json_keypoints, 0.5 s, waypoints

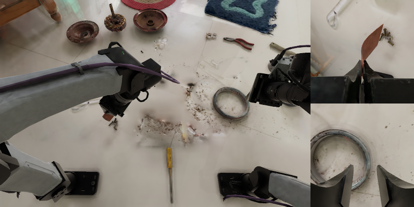R 301 -373 70, 57 -12 -81, -20 -98 0, 41. L 231 177 107, 21 45 -86, -44 -75 -50, 3. Camera 54 8 551, 41 1 -91, 1 -100 0
{"right": {"points": [231.8, -358.2, 167.4, 306.8, -342.6, 70.1, 294.3, -402.6, 70.1]}, "left": {"points": [205.1, 122.2, 210.5, 225.7, 168.2, 101.1, 235.8, 185.1, 112.4]}}

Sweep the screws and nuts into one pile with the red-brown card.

{"right": {"points": [231.7, -358.2, 167.3, 306.6, -343.1, 69.9, 294.3, -402.2, 70.0]}, "left": {"points": [281.6, 106.2, 214.4, 316.2, 152.4, 108.8, 328.2, 164.1, 119.7]}}
